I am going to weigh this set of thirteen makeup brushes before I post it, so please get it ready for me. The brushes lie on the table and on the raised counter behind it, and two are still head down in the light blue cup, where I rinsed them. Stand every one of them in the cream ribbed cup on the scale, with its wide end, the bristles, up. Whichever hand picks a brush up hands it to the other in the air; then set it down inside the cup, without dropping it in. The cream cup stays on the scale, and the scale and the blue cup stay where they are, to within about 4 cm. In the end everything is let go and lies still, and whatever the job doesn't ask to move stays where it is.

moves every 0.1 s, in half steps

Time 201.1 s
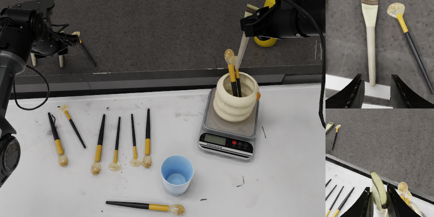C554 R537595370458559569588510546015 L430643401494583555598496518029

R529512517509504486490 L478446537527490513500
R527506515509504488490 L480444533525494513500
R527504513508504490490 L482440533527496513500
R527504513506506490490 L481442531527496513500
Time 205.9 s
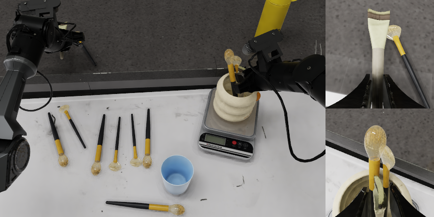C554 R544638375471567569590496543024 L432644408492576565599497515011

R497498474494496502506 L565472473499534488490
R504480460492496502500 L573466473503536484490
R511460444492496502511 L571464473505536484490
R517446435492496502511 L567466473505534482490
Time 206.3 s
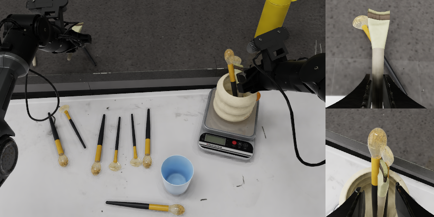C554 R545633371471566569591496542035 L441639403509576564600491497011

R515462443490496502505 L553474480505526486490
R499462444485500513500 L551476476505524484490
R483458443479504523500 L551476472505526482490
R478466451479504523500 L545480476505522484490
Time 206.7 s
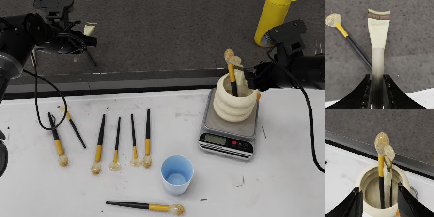C554 R546623365468566568592504540038 L449636398522575563598486483011

R464460462481502525500 L545478476507522484490
R451454472483500527500 L545478472507520482490
R443452475483500529500 L545480470507520482490
R433448475483498531500 L546478468509520480490
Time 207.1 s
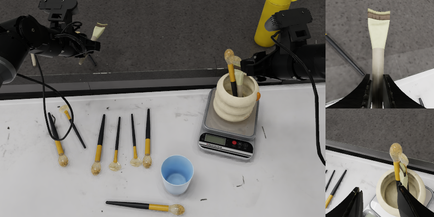C554 R541614363462565566592518535038 L455633392532572562594483471011

R427448473483496531500 L548478466509520480490
R425448473485494531500 L548478466509520478490
R421448472483492531500 L548476462509520478490
R419450470480492533500 L548478458509520478490
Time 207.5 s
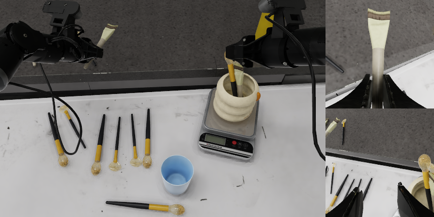C554 R532605361453562563588531534038 L460629387542567561590480461011

R417452470481490531500 L548478456509518478490
R415464472475490531500 L550478452511518476490
R411472476471488531500 L554480448511518476490
R415484478471488529500 L552482452509516476490
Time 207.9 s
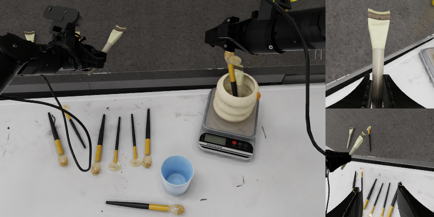C554 R519593359441557557580549533038 L466625377553559562583478449011

R413498480467488526500 L557480447509518476490
R407506482461488526500 L561480437511518474490
R423512484465490520500 L552484448507516476490
R429526487463492518500 L553484446507514476490
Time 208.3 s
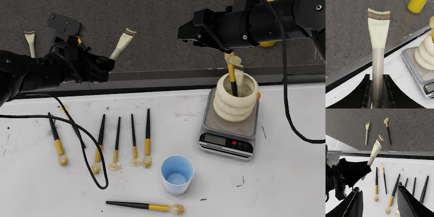C554 R507592359433557548573563527038 L472621368561550562578479440011

R430536491463492516500 L553486442507514476490
R438536491465492514500 L551490446505514478490
R449536488467492511500 L546490450505512478490
R457528484472492509500 L540492456503510478490
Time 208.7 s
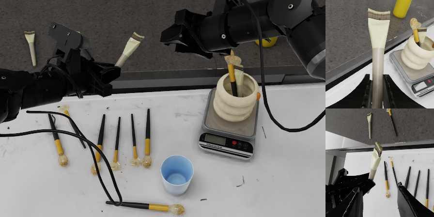C554 R499597361430559540569571517038 L476617359565543563574483435011

R463522482476492507500 L538496460501510478490
R467520480480492507500 L536498466499510478490
R471516479482492505500 L533500472497510480490
R473510477484492505500 L529502473497508480490
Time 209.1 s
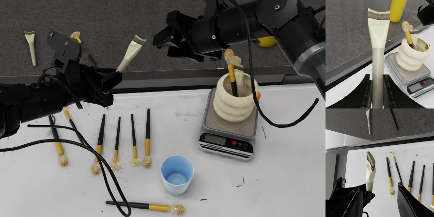C554 R496599361429560536568573512038 L477616355566538565574485434011

R475506475484492505500 L527504477495508482490
R475504475486490505500 L527504477495508482490
R475506473486490505500 L527504479495508480490
R475506473484490505500 L527504477495508480490
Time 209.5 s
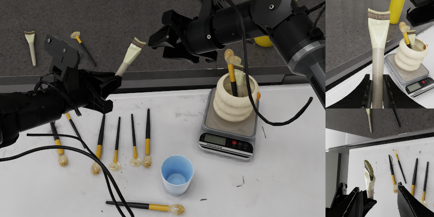C554 R494600361428561534566574509038 L477615352566536566574487434011

R479504473486492505500 L527504483493508480490
R483502475488492503500 L527506489493508482490
R487500475492492504500 L526506493491510482490
R487502475492490504500 L528508495491510482490
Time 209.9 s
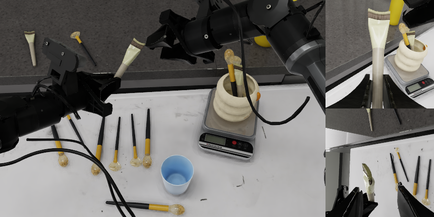C554 R493600361427561532566575506038 L477615351565535567574488434011

R489502477492490502500 L528508495489510481490
R489502477492490502500 L528508495489510481490
R491502482494492502500 L526510493489510483490
R493502488496496502500 L522506493493510486490
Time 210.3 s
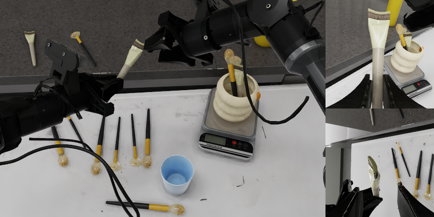C554 R492600359426561528565576507038 L479616350568533565573482434011

R496500494 L516500495496508490490
R500502496 L510498494498506494490
L504498496
hold
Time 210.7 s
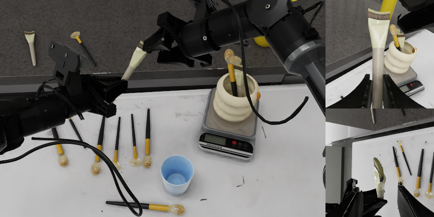C554 R492600358426561527565576506038 L481616350571532563570479432011

hold
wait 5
R484508505
R469520511498500502500
R463524514
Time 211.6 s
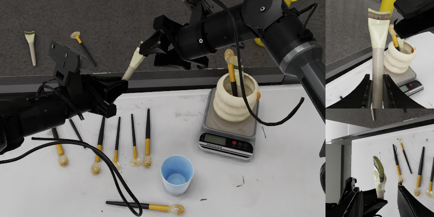C554 R489602357425561525565576507038 L481615349571532563570478432011

R465524520
R471518523
R475512521502504504500
R483506517502504504500
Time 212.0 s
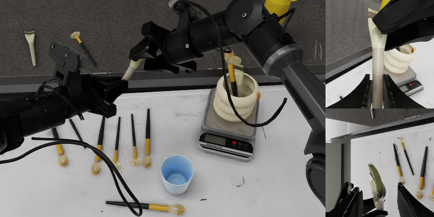C554 R484606359425561524564576506038 L481615349571532563570478432011

R489502516
R493498514502504502462
R495496512504504502462
R497496512504504500478
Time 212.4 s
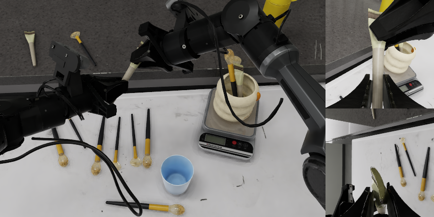C554 R483606359424561524564577506015 L481616349571532562570478432011

R499498512502504500487
R499498512502504500487
R501498512502504500487
R502498510
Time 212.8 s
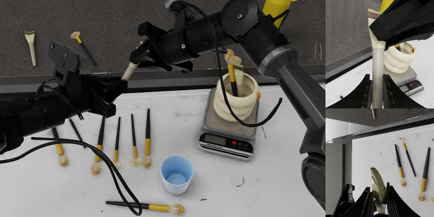C554 R483606359424561524564577506015 L481616350571532563570478432011

R502498508
R502498508 L500500500500500500520
R502498508 L500500498500500500520
R500500506 L483492483500500500514
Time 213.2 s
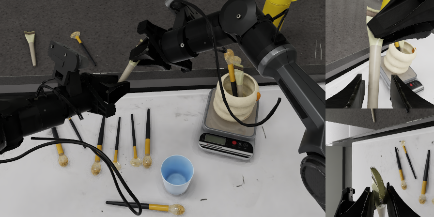C554 R483606361425560526564577505015 L480615349571532563570478432029

L465486468
R520500505508498494490 L441484475494496504500
R539498514516498491490 L426486493488494509500
R539498514516500491490 L442496501488494507500
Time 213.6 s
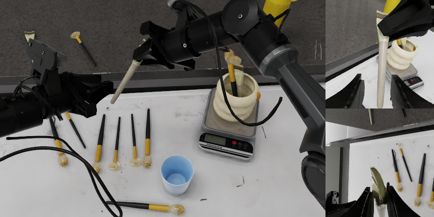C554 R485607362426561528566575508014 L471612347569535563572477434029

R547494514519500489490 L447500526486490509500
R549488512521498487490 L446504546483486511500
R555488513521498485490 L441508561479480511500
R559484513521498485490 L435522571475476511500
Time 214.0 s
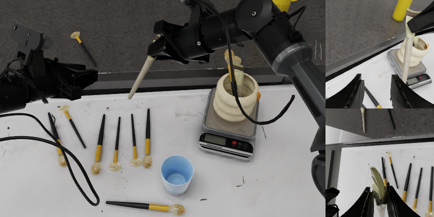C554 R493607365430563535570570515014 L464610353564544563576476440029

R560482509521498485490 L432528575475474511500
R558482507521498485490 L432526577479474511500
R556478503521496485490 L430524579481472511500
R554476502523496485490 L428522581485470511500
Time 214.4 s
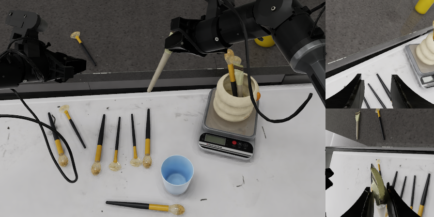C554 R501604367435563541575562523014 L456615363556556562582472451029

R554474502523498485490 L426520579487468511500
R554472500521498483490 L424518579489466514500
R554470502521498483490 L424516579491464514500
R552470502521500485490 L424514577493464514500
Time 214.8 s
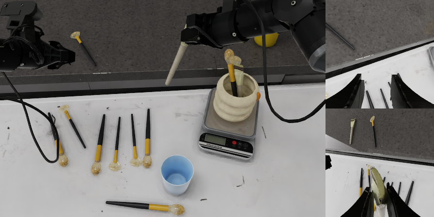C554 R509600369439563548579553530014 L447620374543567561590473466029

R550466500523498485490 L422512576497464514500
R550464498523498485490 L418508578499462514500
R548470500521500485490 L422504574503464514500
R552474500521500483490 L420500574505462514500
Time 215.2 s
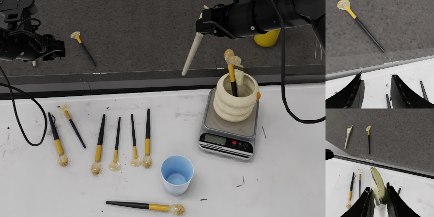C554 R515595369442561554581545536014 L438626382531574560595476480029

R554474502523502481490 L418498574507462516500
R550478502521502483490 L423492569509464516500
R552480506521502483490 L421490568513464519500
R556484509523502481490 L417488570515462521500
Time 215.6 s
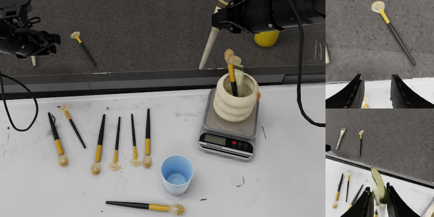C554 R523591368447559561585533541014 L427633392514580559598482500029

R550488510521504483490 L427480563519466519500
R555498513521504479490 L425478561521464521500
R559506515519504477490 L425476561523464523500
R551510514515504479490 L435466555523472523500
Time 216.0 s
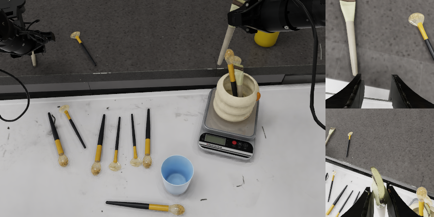C554 R530591369453558567587520544014 L417639399497581558598490519029

R549516514513504479490 L446464548525476521500
R545522514511502478490 L456458544525482521500
R545522514511502480490 L460454542527484519500
R541520514509502482490 L462448540527486519500
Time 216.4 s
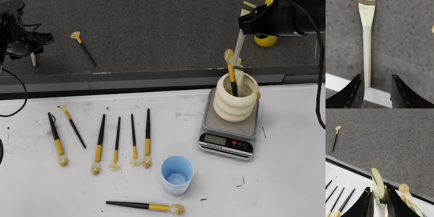C554 R535594370458559569589511545014 L413644402488581557596494528029

R532514511507504488490 L468442535525490517500
R528508507507504488490 L472442533525494517500
R526506507506504490490 L475442531525496517500
R526506507506502490490 L474442533527496517500
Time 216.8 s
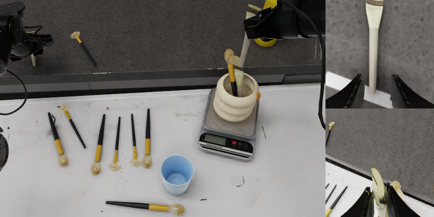C554 R539596371461559570589505545014 L410647403484581556594497533029

R528506507506502490490 L474442535527496517500
R528506505507502488490 L476442537529498517500
R524506505506502490490 L478438537529498517500
R520504507504504492490 L480434535527500517500
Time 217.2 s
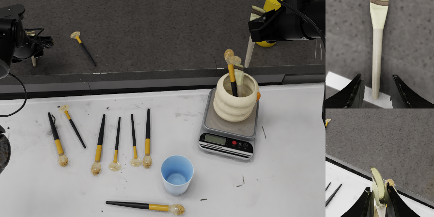C554 R541597371462559571589501546014 L409649405482581556594497535029

R516502507504504494490 L483430531527500517500
R514502507502504496490 L483428527525502515500
R512502507 L483426525525502515500
R512502505 L483426525525502515500
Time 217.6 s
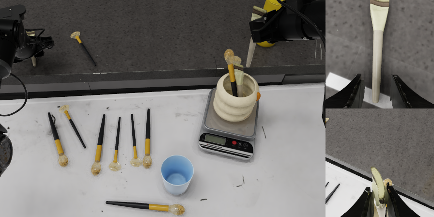C554 R542597371463559572589500546014 L409649405480580557594498535029

R510502504 L485430525525500513500
R508500502 L489442522522500511500
R504500502 L495462516516502507500
L498484508508502502500
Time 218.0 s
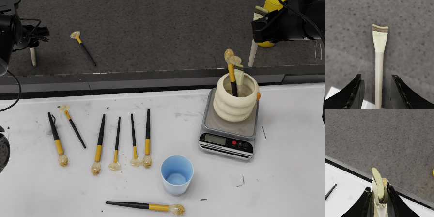C554 R543597372465559572589499545014 L407641408477573564594500534029

L500498504
hold
hold
hold
R502530500496500498508 L498522508
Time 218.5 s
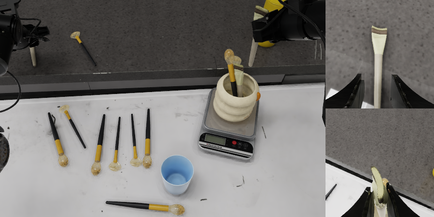C554 R543598372465560572590499544014 L407640409477572565594500534029

R502560500492500494500 L497544514
R502560498490500494500 L497546514
R498568500492498494500 L495556514
R496578504494496496500 L493560514
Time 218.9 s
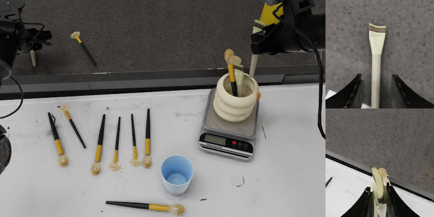C554 R545607371468563570590498543014 L407646411477572566594499533029

R494568504 L493546512
R492568504 L496542510
R490574506496498498500 L496538508
R490580506 L496530510
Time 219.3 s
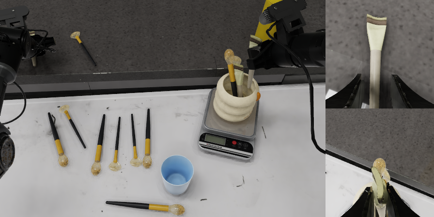C554 R545615372468564570590497543014 L407652412477572565594500533029

R490582504494498498500 L496528508
R490576502494496500500 L496526506
R488570501494496500500 L496520506
R488562499494496500500 L496514504500498500471
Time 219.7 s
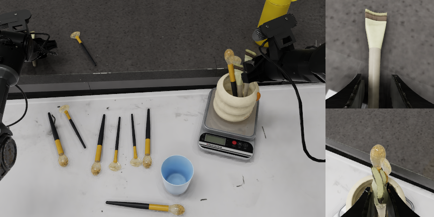C554 R545626372469565570590497543014 L407655413477572565594500533029

R488560499494496500500 L496510502500498500471
R488554497492496500500 L496510502498498500485
R488552495492494500500 L496512500498500500490
R488548495492494500500 L498486490496500500490
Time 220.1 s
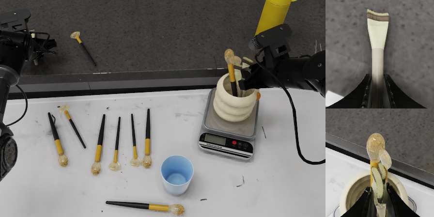C554 R545633373470565569591497542014 L407655414477571566594499534011

R486546493494494500500 L503460482496500500490
R486544493494496500500 L527452469492506498490
R486540491492494500500 L552444462492514494490
R484534491492494500500 L550452468494514492490
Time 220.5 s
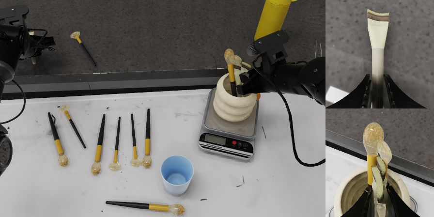C554 R545637373471566569591496542014 L409649409479574564595499532011

R484526491492494500514 L564468465494518490490
R484522489494494502514 L572484457490522490490
R484520489494494502507 L564492463492520490490
R493504478492494502500 L568484463496522490490
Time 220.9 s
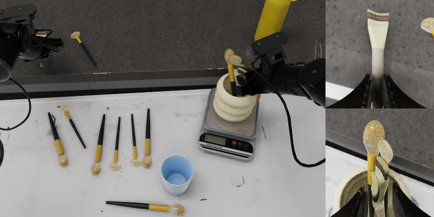C554 R545638373471566570591496542027 L419646402489578561597497522011

R500488466492494500500 L572480457497524488490
R502484462492494500500 L562482463498522490490
R506468450494492502511 L566480461500522490490
R511460440492494504511 L570482457501524488490
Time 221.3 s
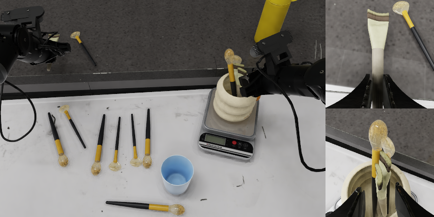C554 R546634369470566569590497543035 L428642395499579561599493510011

R509466444490494504505 L562486463501522488490
R487474435482494509500 L564484463503522488490
R467482426473494517500 L566482459504522490490
R461488426471494519500 L564484463504520490490
